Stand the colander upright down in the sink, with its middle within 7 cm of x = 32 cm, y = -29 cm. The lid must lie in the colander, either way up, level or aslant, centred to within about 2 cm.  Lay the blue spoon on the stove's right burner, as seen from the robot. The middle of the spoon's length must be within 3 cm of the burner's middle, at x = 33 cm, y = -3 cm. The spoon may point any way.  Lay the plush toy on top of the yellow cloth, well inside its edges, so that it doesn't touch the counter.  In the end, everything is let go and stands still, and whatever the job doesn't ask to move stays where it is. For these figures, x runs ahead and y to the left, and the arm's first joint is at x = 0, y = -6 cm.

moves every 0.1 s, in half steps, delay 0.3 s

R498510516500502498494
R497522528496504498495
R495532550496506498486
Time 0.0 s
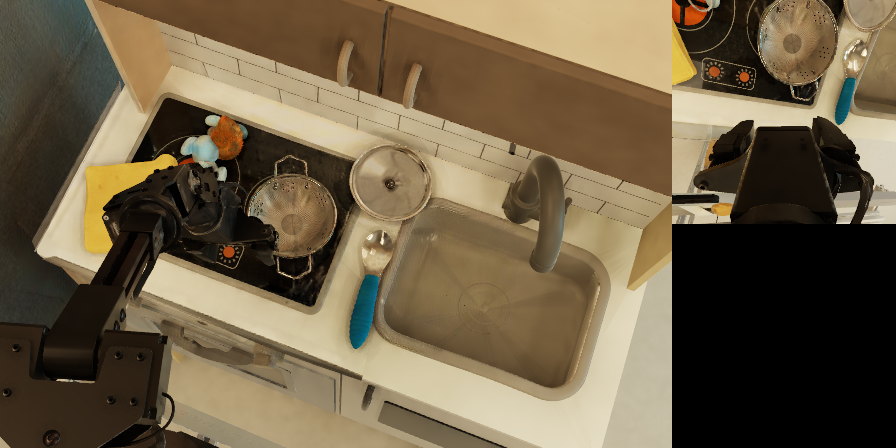C570 R478706315523597500404523514052

R494538554496506496489
R493536546496504496494
R494530536496504496489
R497528530496504496489
R499526526496504498494
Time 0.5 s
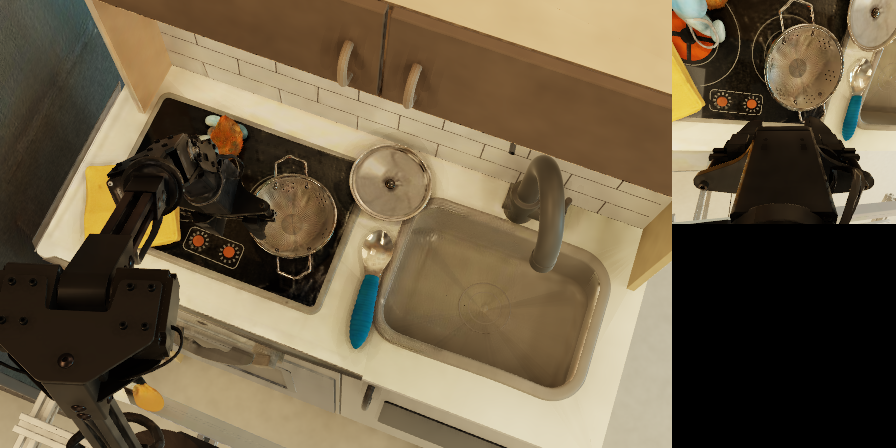C570 R477711326525597498405525519037

R498522520
R498516514496502498500
R499516508
R501518506
R501518506
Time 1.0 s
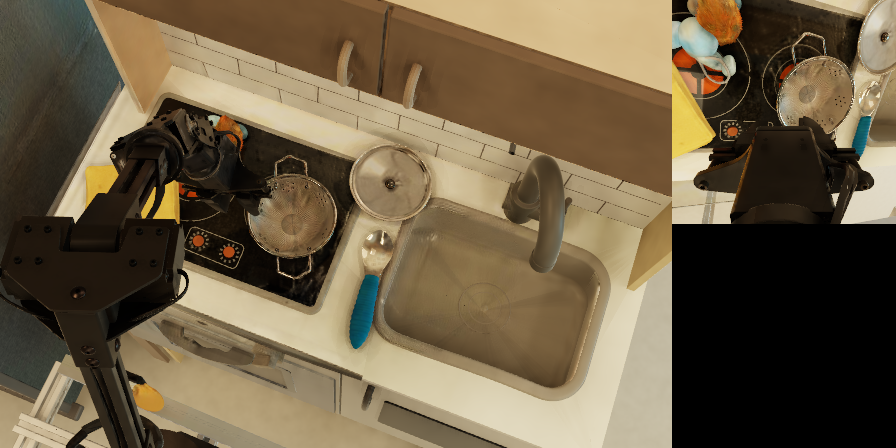C570 R476715333526596498406526522027

R501518506
R501516508
R502514504
R502510500
R500506498
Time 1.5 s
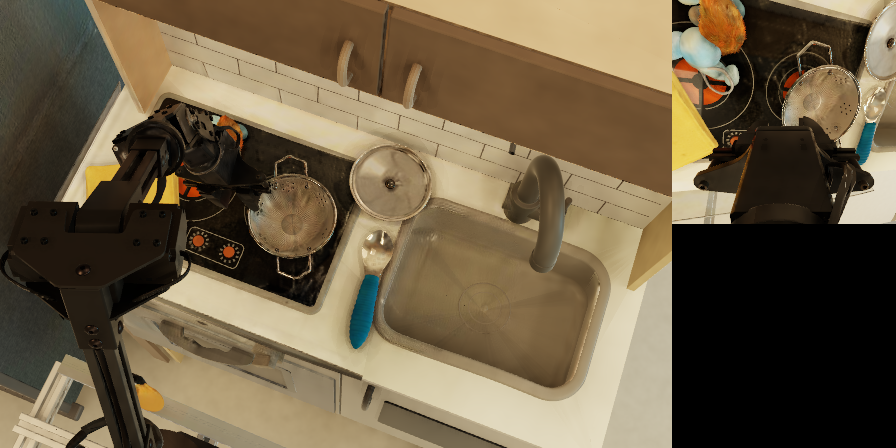C570 R476718335527596497406527521027

R500506498
R500506498
R502504500
R502504500
hold
hold
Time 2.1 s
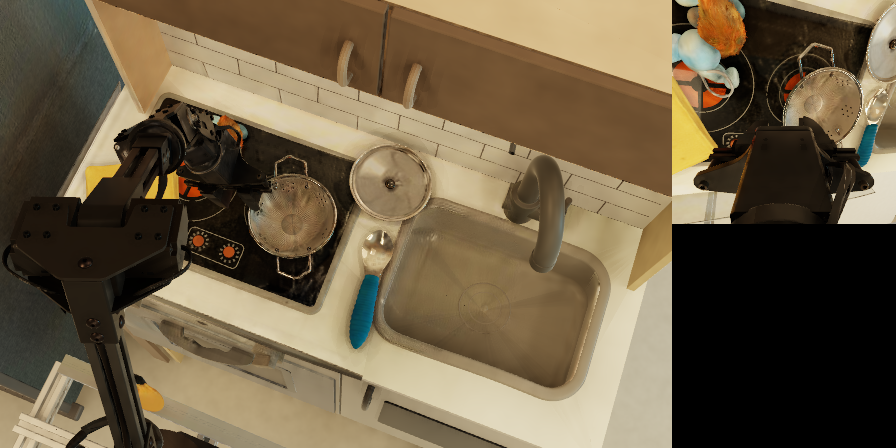C570 R476719335527596496406527521027

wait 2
R506514499
R510528499
R512534499
R514532498
R512524499
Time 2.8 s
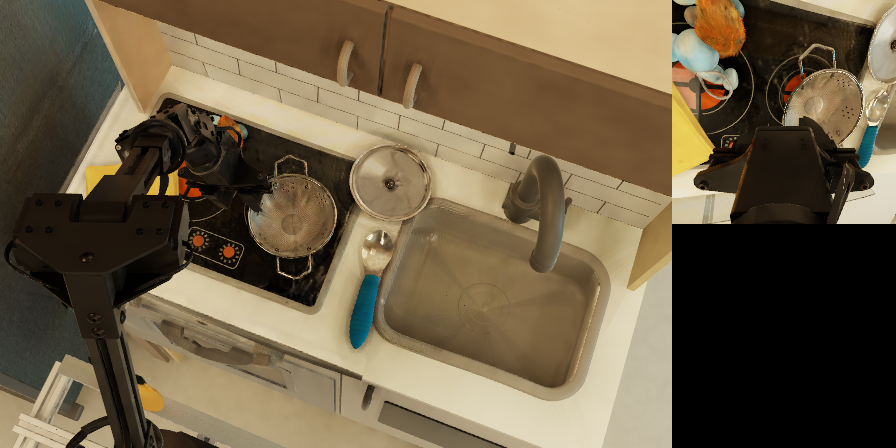C570 R476721335528596496406528520027

R512520499
R510512499500502500473
R508504499500502500473
R506500501502504500487
R504502498502504500494
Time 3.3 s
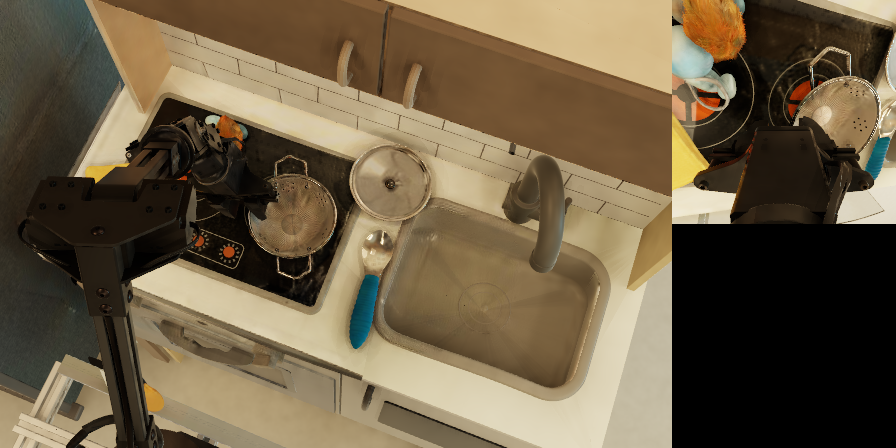C570 R477727335528596495406528519014

R504502498500502500494
R504502498500502502494
R504482498
R502460500
R504452498
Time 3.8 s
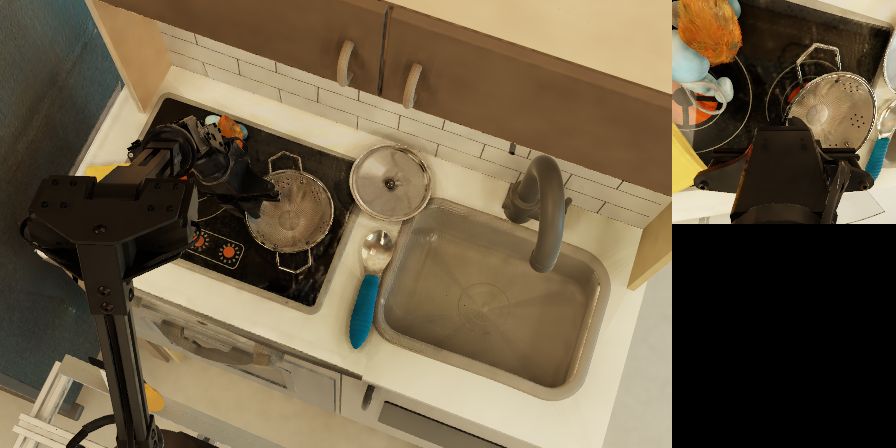C570 R478726335528596496406529520007

R502450498
R500468498
R500484498
R500494496
R498494496
R500494496
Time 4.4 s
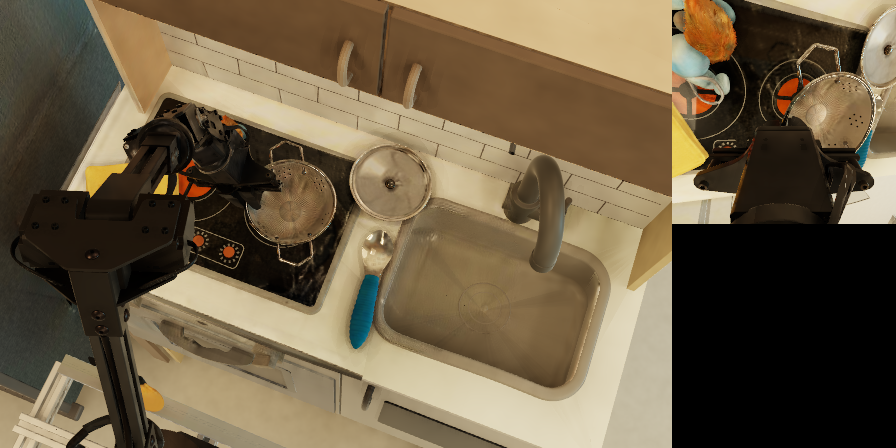C570 R478720335529596496406529520007

R500494496
R500494498
hold
hold
hold
R521502488500498500494
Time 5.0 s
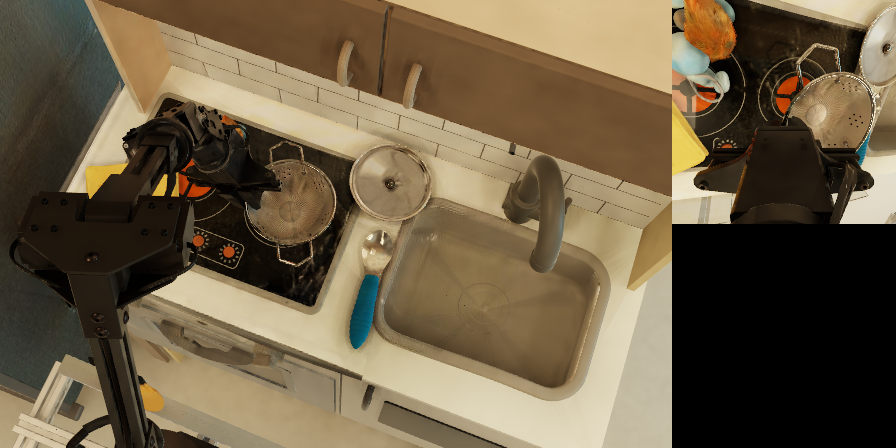C570 R478719335529596496406529520007

R544504481
R563504475502498500494
R568508471500496500494
R567506473
R566508471502496498494
R568508471502494498494
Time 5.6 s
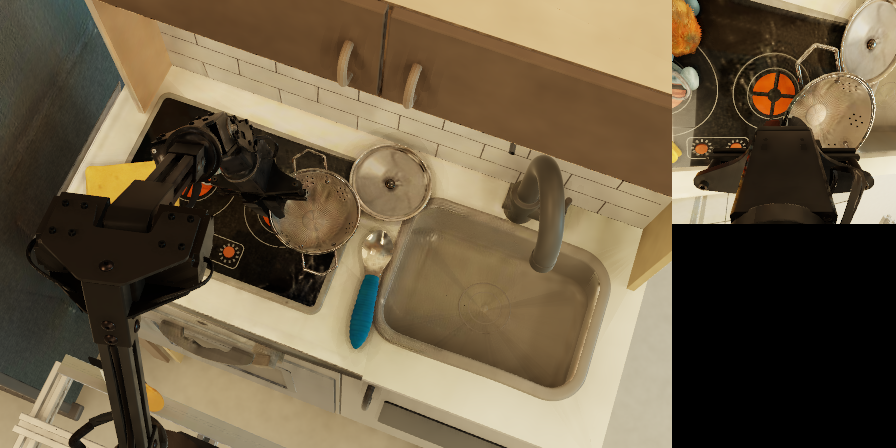C570 R488720331527596496406528519007

R570508467
R572508470502496500494
R572508470
R572508470500496500494
R570510467
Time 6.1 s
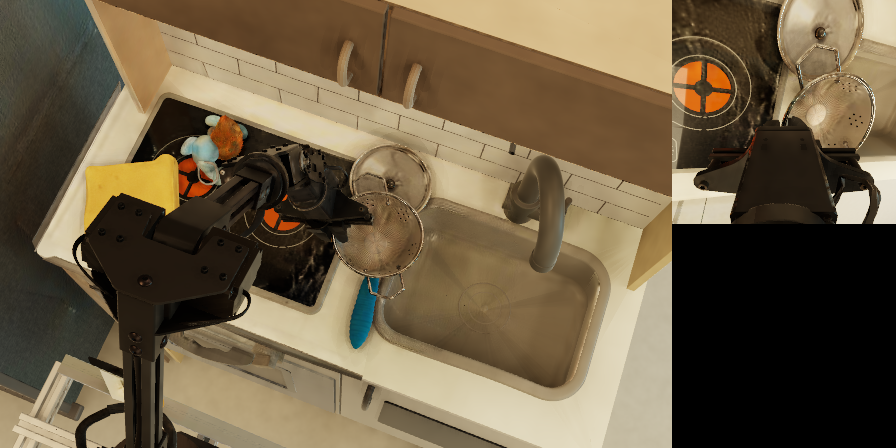C570 R505721324528596497405528515007

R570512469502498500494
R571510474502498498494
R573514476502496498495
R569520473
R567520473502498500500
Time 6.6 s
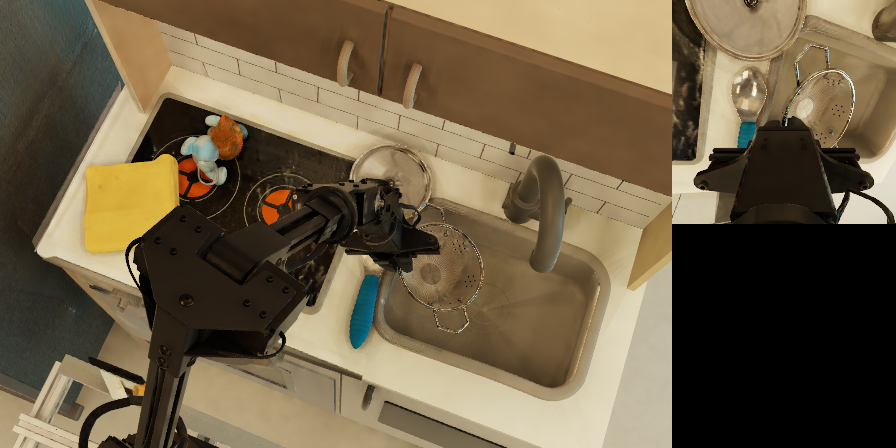C570 R523721316529596498405529511000

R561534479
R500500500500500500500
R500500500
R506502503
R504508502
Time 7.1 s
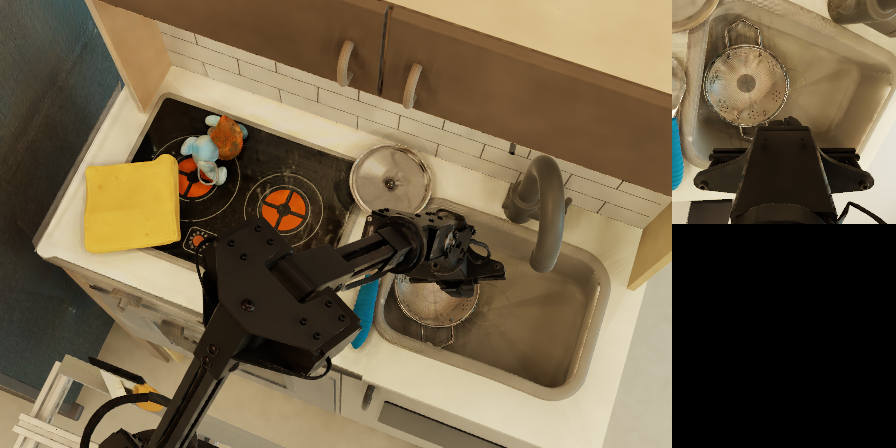C570 R536725310530595498405530508000

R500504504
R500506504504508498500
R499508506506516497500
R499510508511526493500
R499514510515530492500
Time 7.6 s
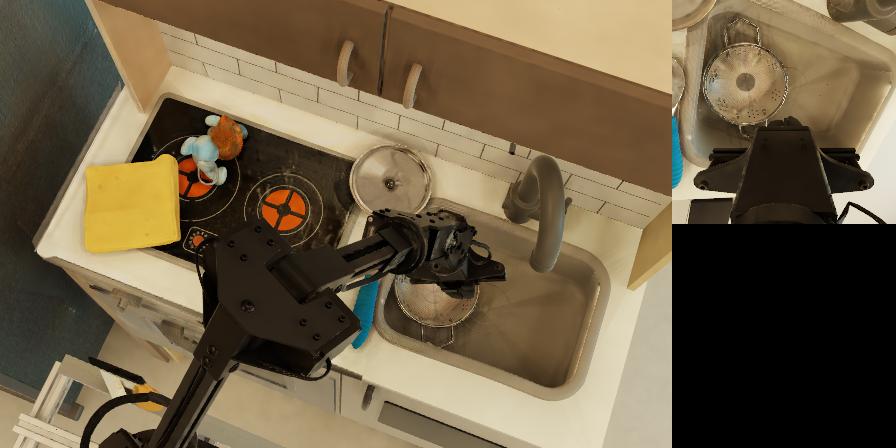C570 R536724310530595498405530508000

R497518508513532493500
R495518508513534493500
R493518509513532493500
R489518511513530493500
R489520511513530495500
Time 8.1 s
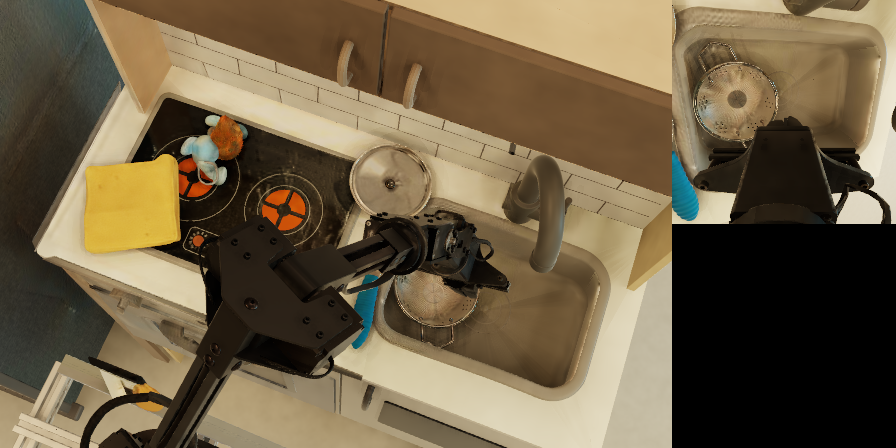C570 R538725311537593499418533546000

R487520511513530495500
R489520511513532493500
R489520511513532493500
R487520511513530495500
R489518509513530495500
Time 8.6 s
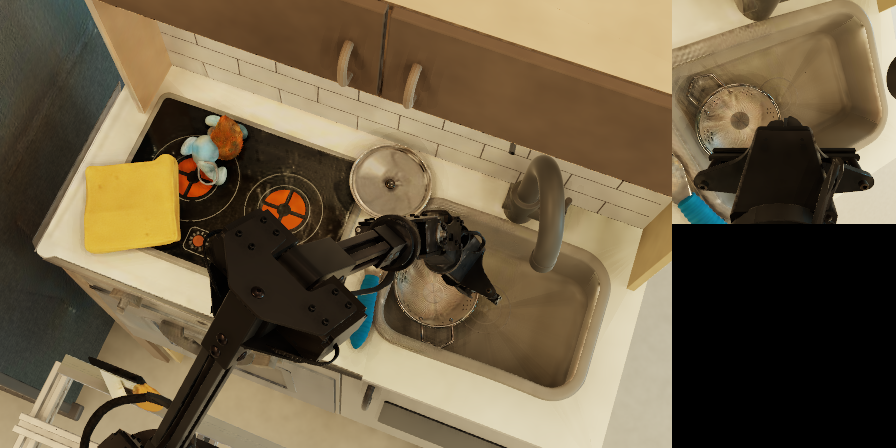C570 R539727313543590498437531571000

R489518509513532495500
R491518507511532495500
R491516507511532493500
R489516507511532493500
R489516507511532495500
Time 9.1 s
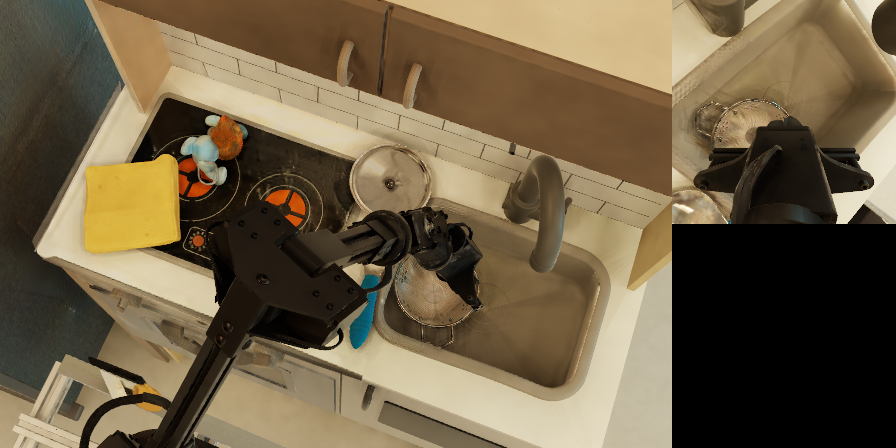C570 R538730313546589495468522592000

R493514509511532493500
R495512510513532493500
R495512510513532493500
R494530513507520495500
R494548517502508498500
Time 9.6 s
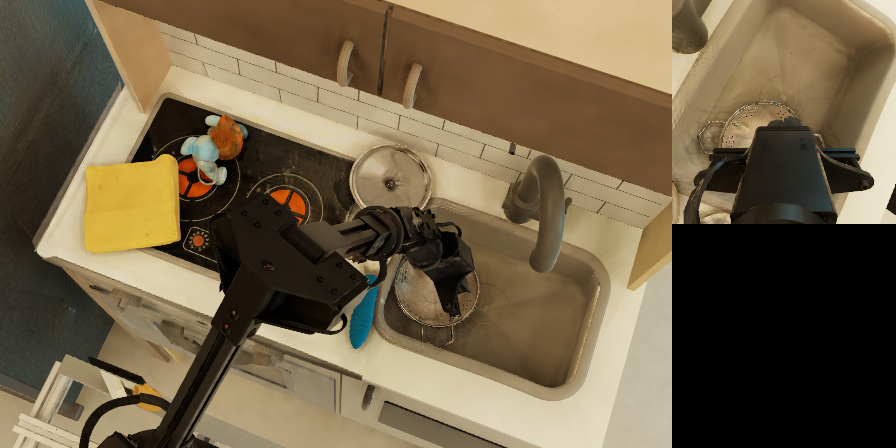C570 R537732313548587490497513599000

R495556511
R499556508
R508538501
R516524498
R524512499
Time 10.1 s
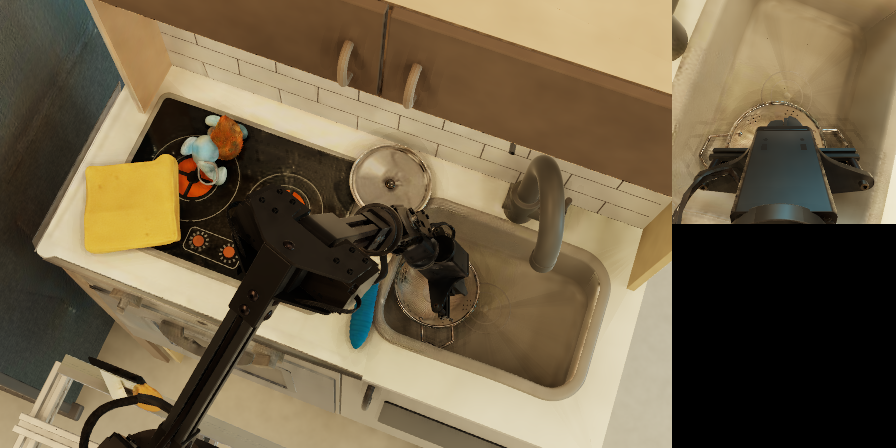C570 R538740314549586486508511599000

R529510495
R529508493
R527508493
R527508493
R527510493
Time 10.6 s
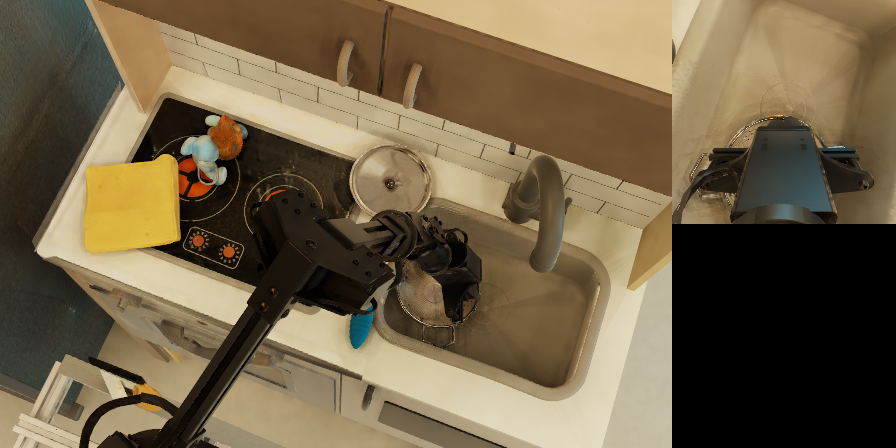C570 R543742314550586487507511599000

R527510493
R527510493
R527510491
R527510489
R527510491
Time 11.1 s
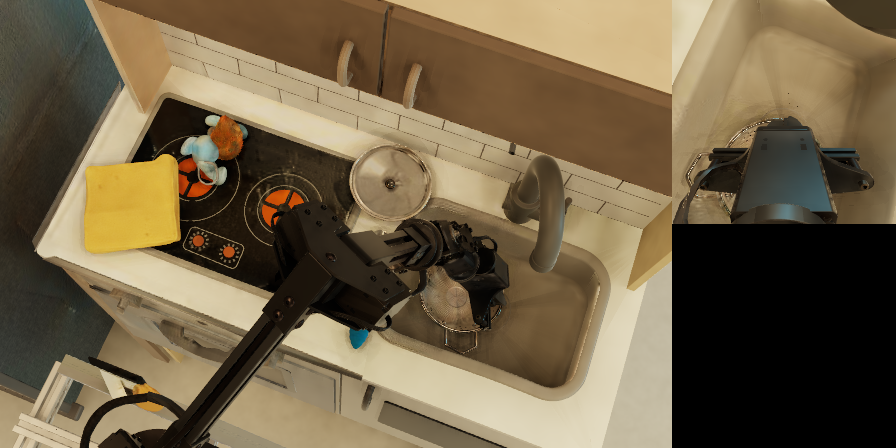C570 R550741312551585487506511599000

R527510491
R527510493
R527510493
R504492498
R481474506
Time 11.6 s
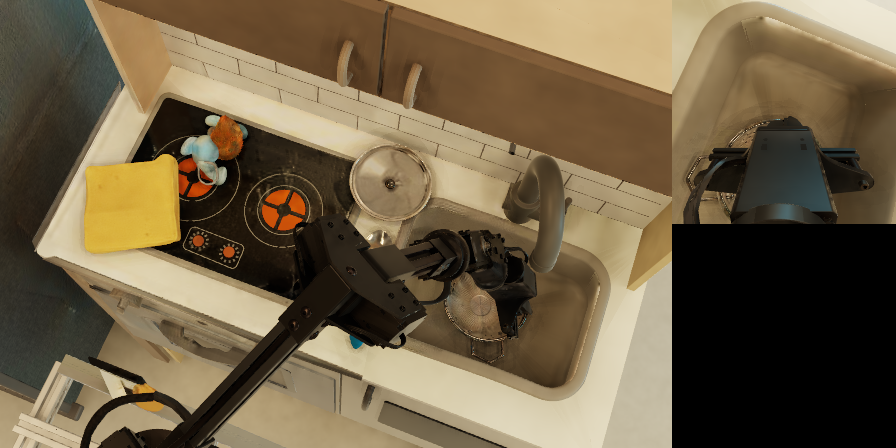C570 R558741309550585487506512599000

R468464515
R468458517
R476474515
R485494512
R491504505
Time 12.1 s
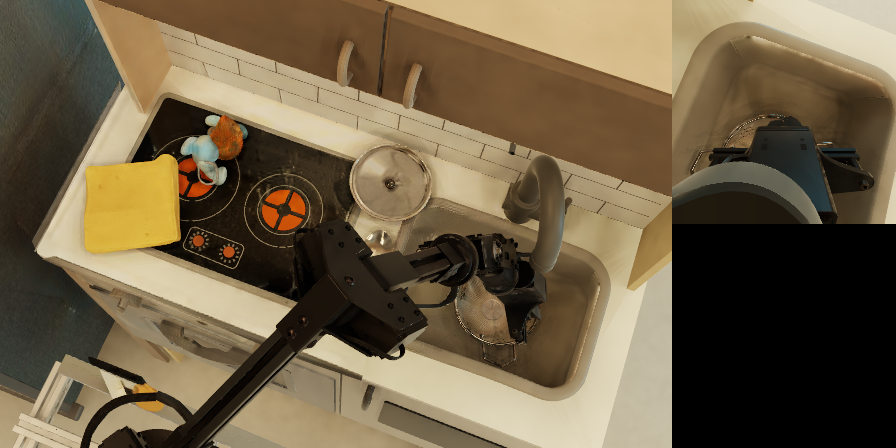C570 R557736308550586487508510599000

R491504505
R491502505
R491504505
R494504503
R498502502
R498502500
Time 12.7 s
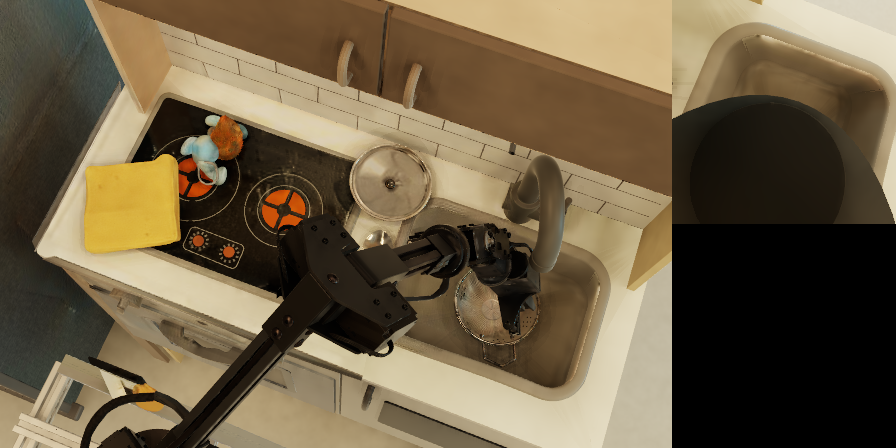C570 R555735309550586488507510599000

hold
R477484504
R461468508
R449458525494490499514
R448458535488480499506
R465474524492486499500
R466478531490480499500
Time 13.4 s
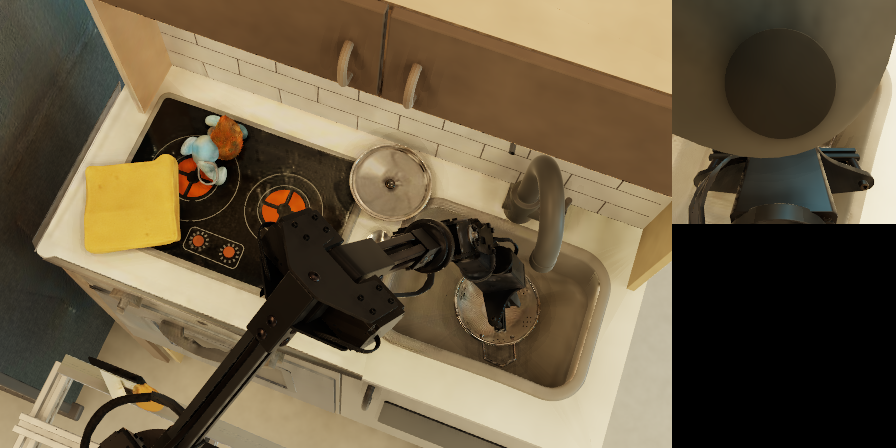C570 R549730311550586487504513599003

R458476534482472500500
R447472546480466502506
R444472554480464502506
R466484534488478501500
R468488531490480499500
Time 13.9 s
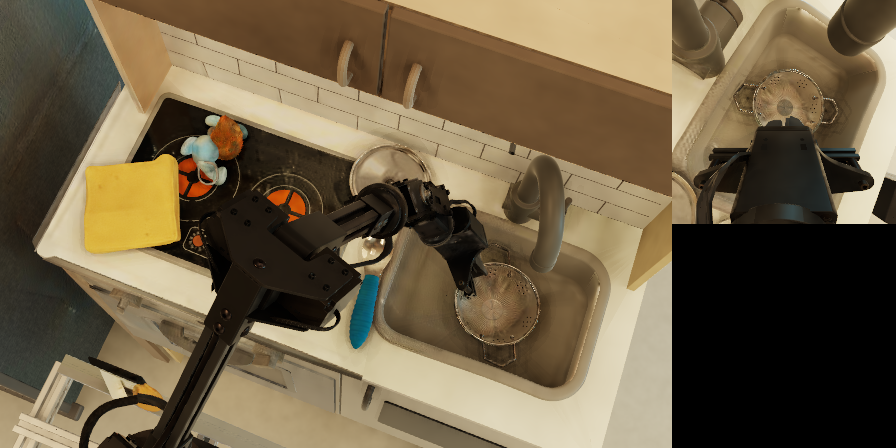C570 R537724319552584485484526595004

R462486534484472500500
R459486540480466500505
R461490542480466500505
R464494538480466502500
R466494538482466502500
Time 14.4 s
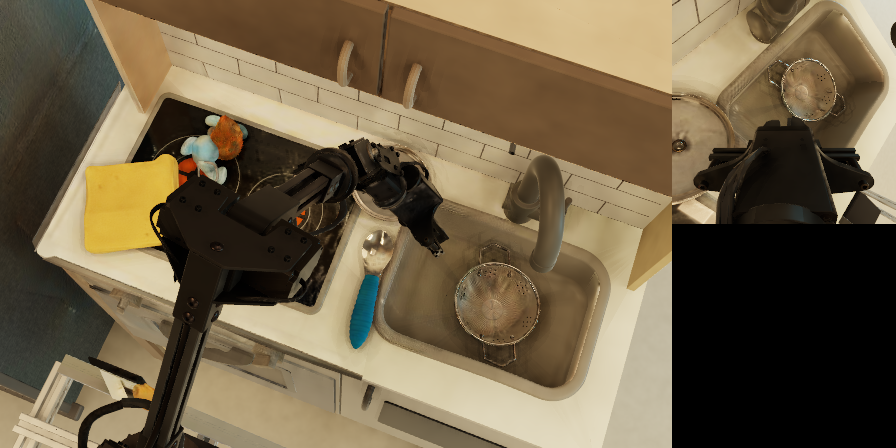C570 R526721327555582484462541583008

R463496540480466500500
R463498542480468500500
R463500542480466500505
R464504538480466502505
R468504533480466502505
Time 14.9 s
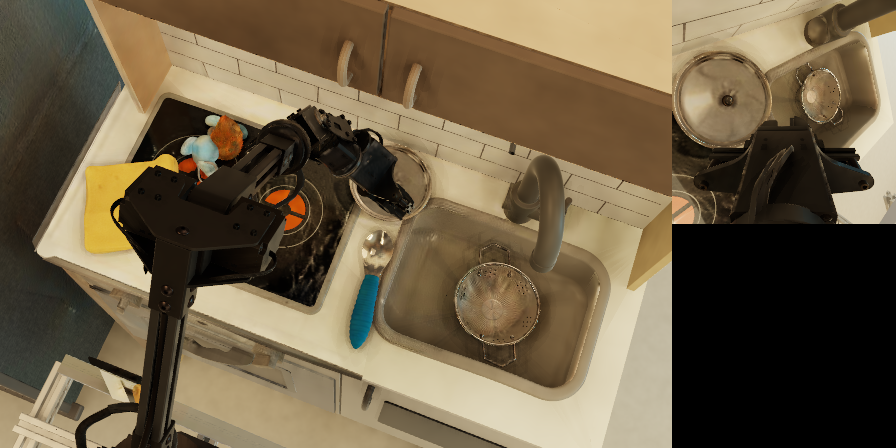C570 R517718335559579486441555559011

R470504531482468500500
R482504520488480501500
R486502521488480501500
R488504519484478500500
R488504515490484499500
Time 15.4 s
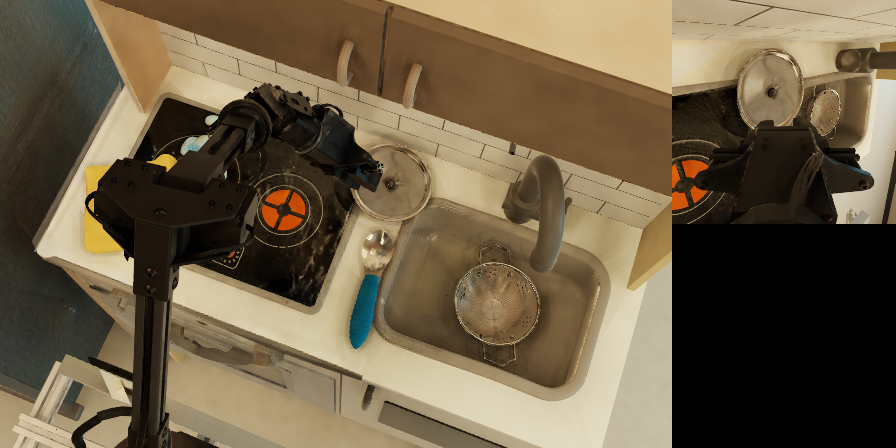C570 R509719341562578488428562531017

R488506515496492500500
R493506513
R492508515
R491508513
R488508515
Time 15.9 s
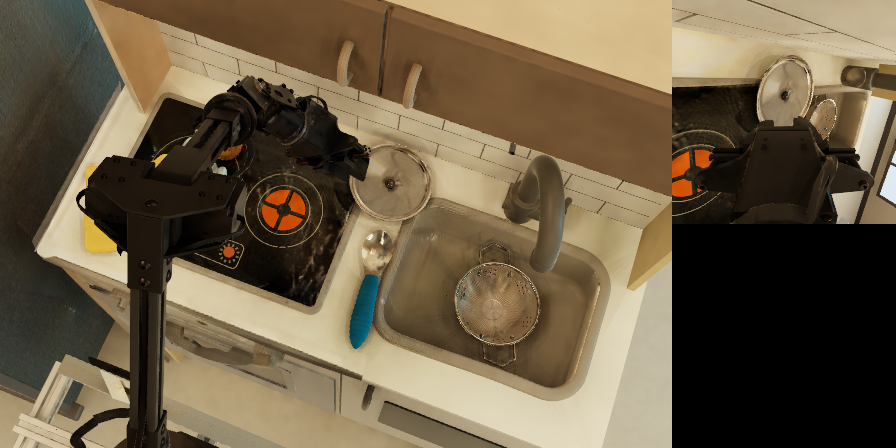C570 R507719343563577489426564519017

R491508513
R495504510
R499502506
R502502504
R502502504
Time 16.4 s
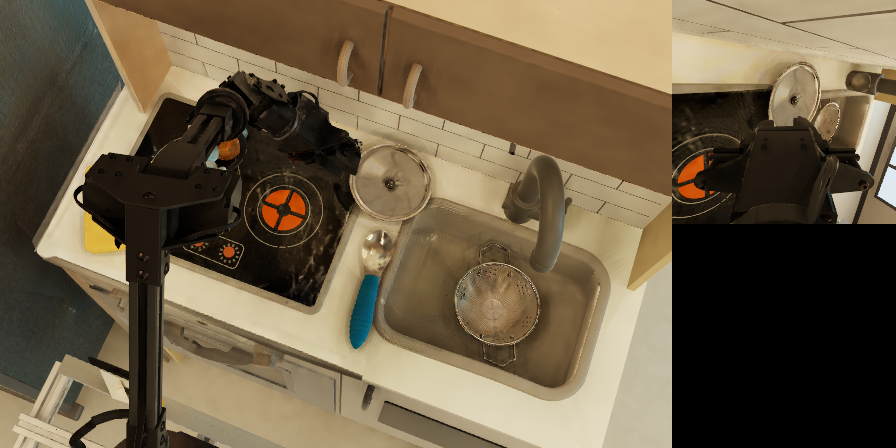C570 R505721345563577489425564518017

R501502506
hold
hold
hold
hold
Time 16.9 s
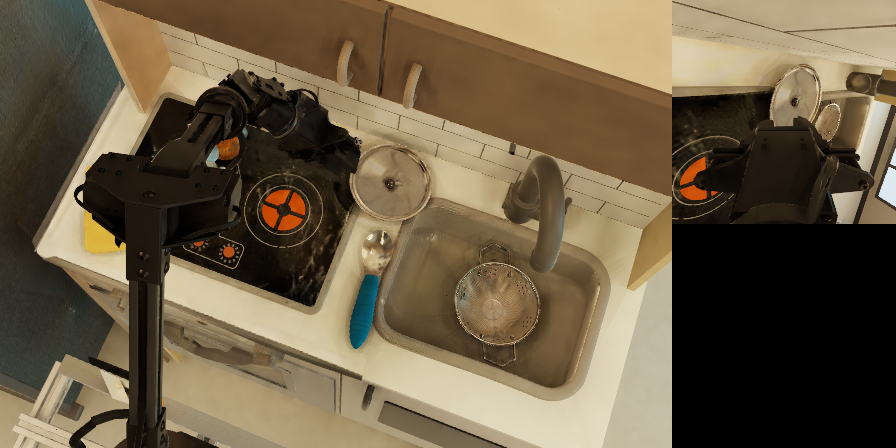C570 R505721346563577489425564518017

R504518500
R508540499
R514540498
R522530498
R526514501
R530506499
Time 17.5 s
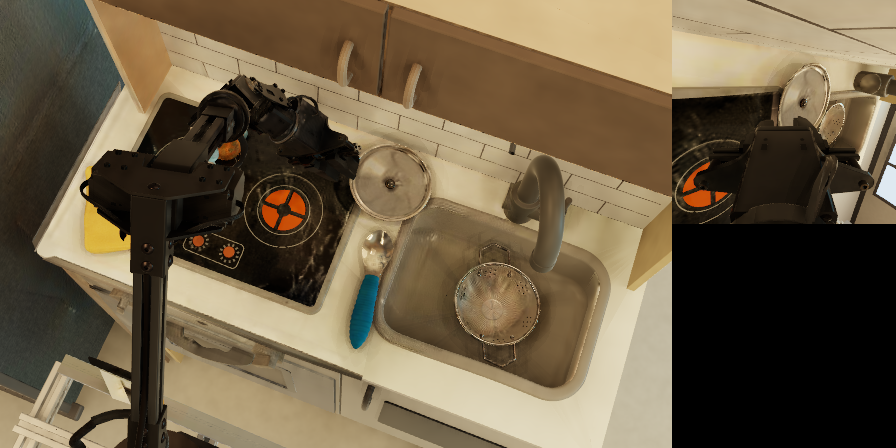C570 R504727345562577487425564517017

R522502498504500500483
R514502502502498500483
R506502501502498500491
R506504499502500500492
R506504499502500502492
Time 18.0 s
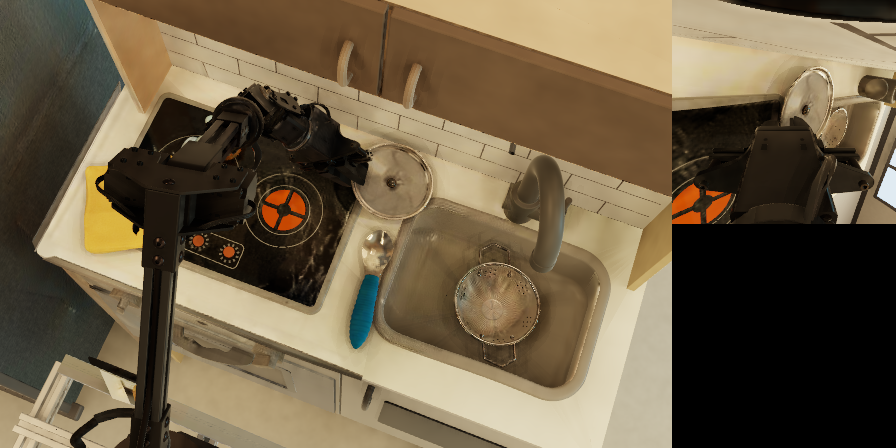C570 R508727346564576489426565516009

R504504498502500502492
R504486498
R504472500
R504450502
R500436500500502500494
R500440498500502500494
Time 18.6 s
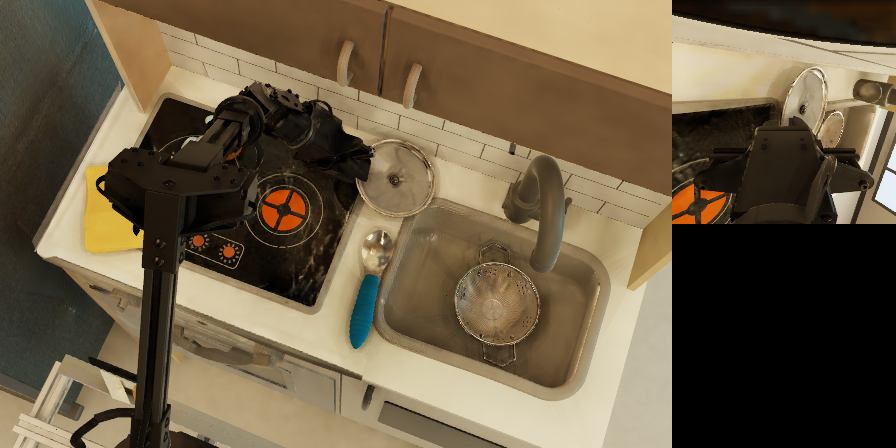C570 R509726346564576490426565517007

R500448496500500498495
R500468496
R500482496
R498490496
R498490496
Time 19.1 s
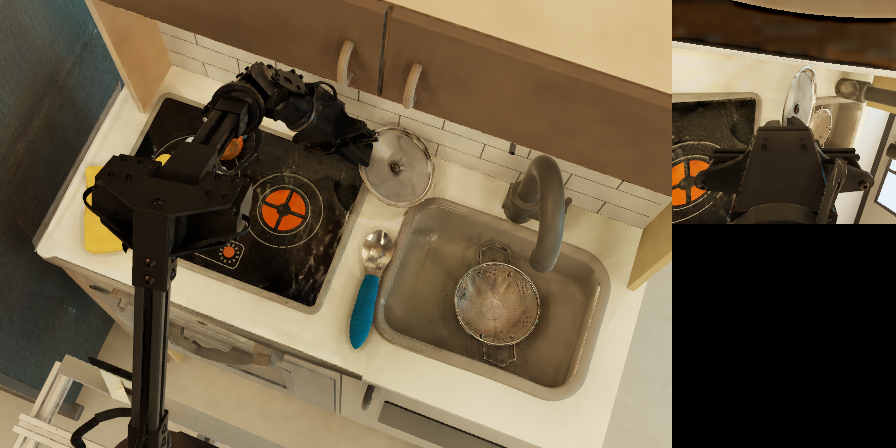C570 R509716346563577491425563518005

R498490496
R500494496
R498496500
hold
hold
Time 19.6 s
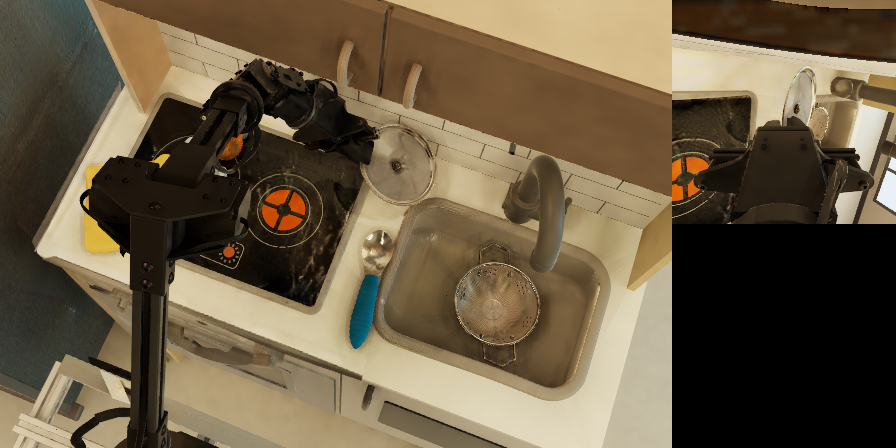C570 R509715346563577491425564517005

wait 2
R516504484
R530510467
R543514452
R556514448502500498495
R552514449
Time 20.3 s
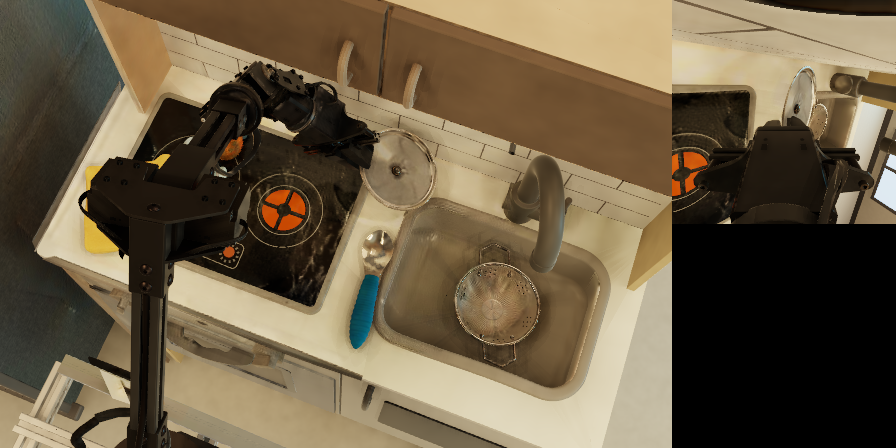C570 R510716343562577489424563516005

R550516449502500498495
R550516447
R552516445502500498495
R553518443
R553518443
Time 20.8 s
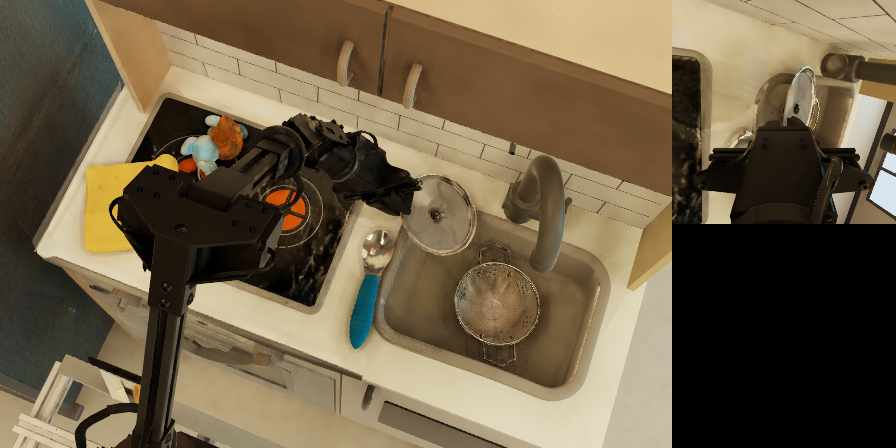C570 R523720330564576489425565514005

R550520445502502498496
R546522451
R537524458502500500496
R530524463
R517520476
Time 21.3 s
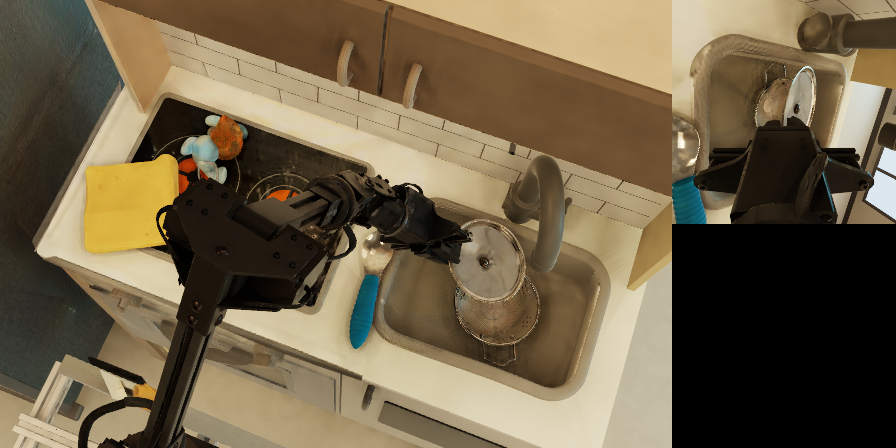C570 R536723318567574491428567515005

R508528485
R501532492
R501532492
R503528494
R503526494
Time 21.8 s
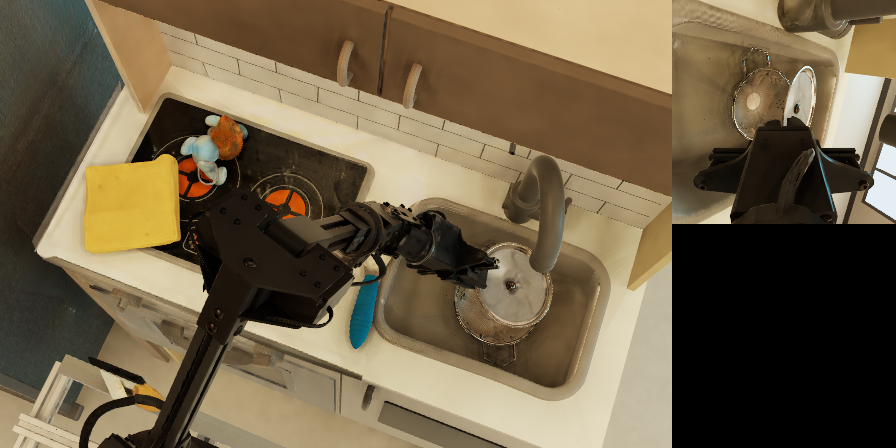C570 R540726313568573491428568515005

R502520498
R502518500
R500522500
R500524500
R500516502502500502524
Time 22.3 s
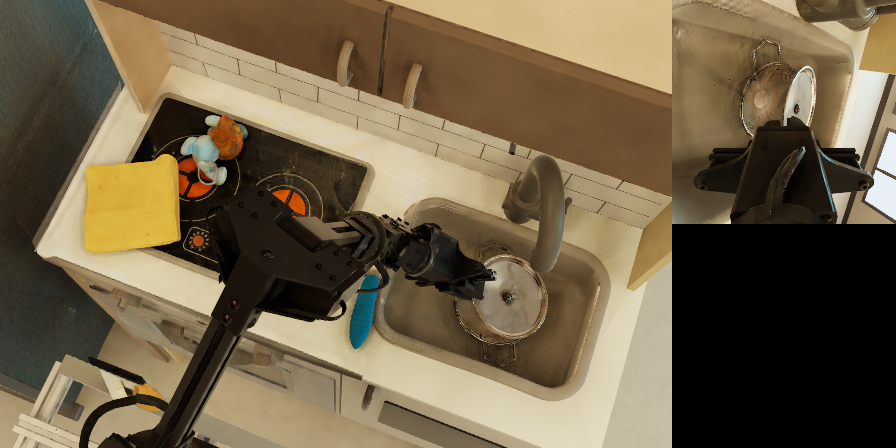C570 R540730311567574490428568514005

R502510502502500502524
R504504504504500500517
R504504504
R504506502
R502506502
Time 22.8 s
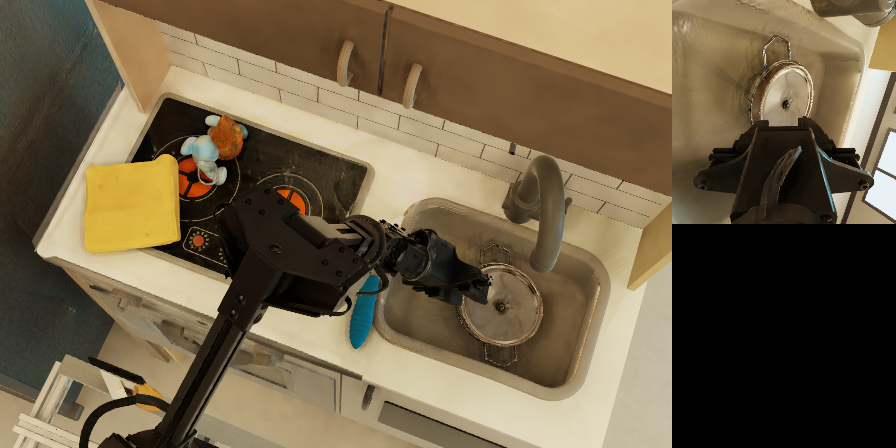C570 R540732311567574490427567513027

R502506502
hold
hold
hold
hold
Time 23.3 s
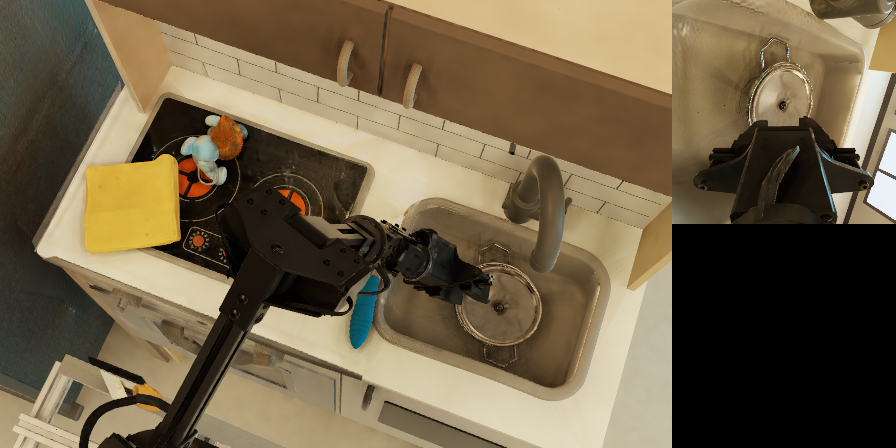C570 R540733311566574490427567514027

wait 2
R486484502
R473468503
R465458504501500510500
R457456505502500518500
R449458506505500527500
R441462504506500533500
R445472504508500533505
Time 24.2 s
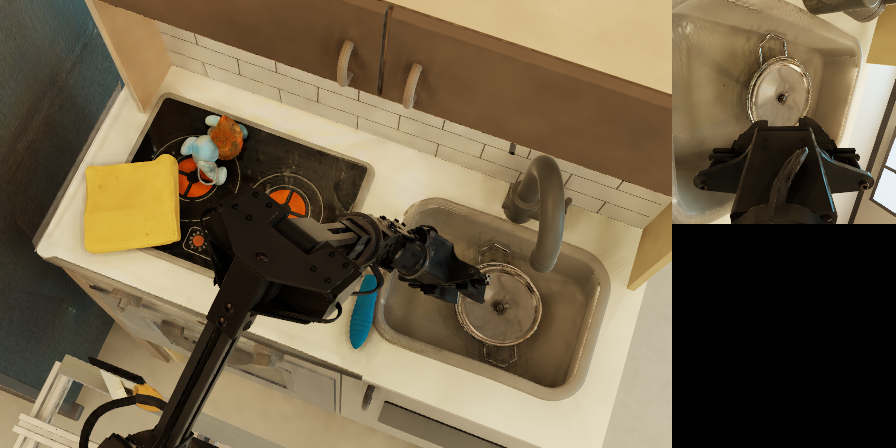C570 R536728311561578490424562517027

R453484503508502533505
R456492501508502535505
R454494499508502535500
R456496499508502533500
R460498494505504531500
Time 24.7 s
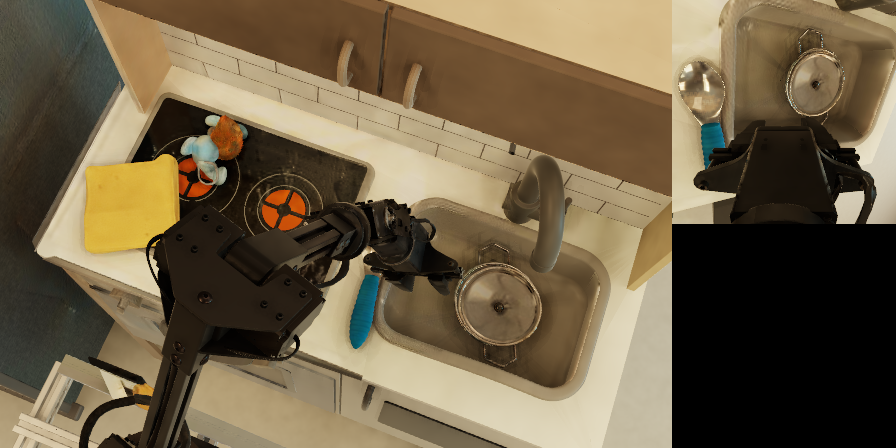C570 R524723312534594494409534521032

R473498493502502520500
R475498491502502522500
R475498493503502525500
R479500492502504522500
R485500494501502512500
